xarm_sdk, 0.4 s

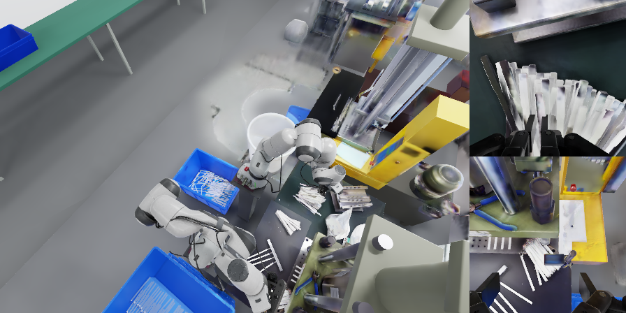R 348 -333 461, 48 0 -88, 2 -100 1, 88. L 423 435 59, -1 0 -100, 35 -94 0, 10. Camera 191 -369 1555, -26 43 -87, 86 51 0
right.set_servo_cartesian([348.0, -332.7, 460.8, 179.4, -28.8, 1.4])
right.set_gripper_position(849)
left.set_servo_cartesian([423.3, 434.8, 58.6, -179.9, 0.8, 20.2])
left.set_gripper_position(101)

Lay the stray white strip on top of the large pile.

left.set_servo_cartesian([428.3, 431.7, 54.1, -180.0, 0.1, 20.4])
left.set_gripper_position(232)
